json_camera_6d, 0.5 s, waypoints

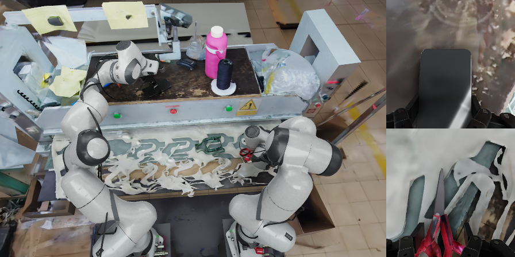R 380 138 1356, 29 35 89, 53 71 -46, 60. L -203 -226 1247, 26 36 89, 56 70 -45, 74. Camera 1296, -1 -54 -84
{"right": {"position": [0.380, 0.138, 1.356], "rotation": [0.796, -0.605, -0.021, 0.530, 0.713, -0.459], "gripper": 0.060}, "left": {"position": [-0.203, -0.226, 1.247], "rotation": [0.784, -0.620, 0.020, 0.561, 0.695, -0.449], "gripper": 0.074}}

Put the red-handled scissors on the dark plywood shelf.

{"right": {"position": [0.383, 0.136, 1.375], "rotation": [0.796, -0.605, -0.029, 0.527, 0.716, -0.457], "gripper": 0.060}, "left": {"position": [-0.207, -0.230, 1.237], "rotation": [0.787, -0.617, 0.010, 0.556, 0.701, -0.448], "gripper": 0.088}}
